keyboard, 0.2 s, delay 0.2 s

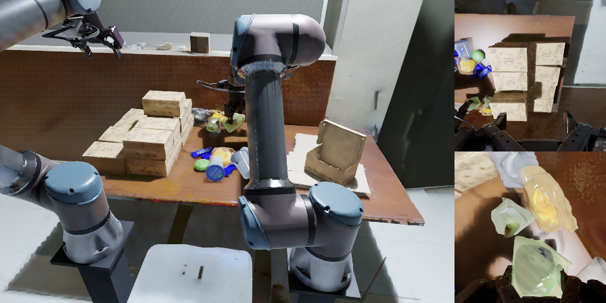R 37 576 1187, -4 100 4, 62 -1 79, 67. L -382 229 916, 6 89 46, -99 1 10, 88. Camera 643, 0 53 85, 100 0 0

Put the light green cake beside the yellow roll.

R> f3 s1
